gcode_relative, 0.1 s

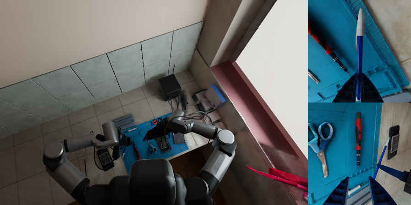R 307 7 110, -22 60 -77, -26 72 64, 31. L 303 144 61, 2 -14 -99, 24 96 -13, 6. Camera 75 -42 1254, 39 -1 -92, -5 -100 -1

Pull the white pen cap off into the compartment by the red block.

T1 G91 G1 X0.0 Y0.0 Z0.0 A0.0 B0.0 C0.0 S30.2
T2 G91 G1 X12.0 Y-23.0 Z6.1 A-6.6 B0.3 C6.3 S0.0
